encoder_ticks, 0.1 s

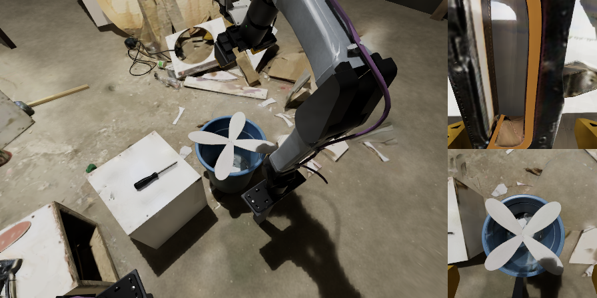R joints -13 78 98 -83 -6 -11, 280 -328 367, 46 0 -89, -2 -100 -1, 93. L joints 58 122 69 -39 0 86, 185 574 7, -1 -3 -100, -47 -88 3, 68. Camera -124 1 697, 45 -31 -84, -57 -82 -1
1903,2939,3160,1105,1980,1928,93,2706,3436,2830,1609,2050,3023,68

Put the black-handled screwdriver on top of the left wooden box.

1903,2939,3160,1105,1980,1928,93,2678,3309,2839,1484,2046,3060,68
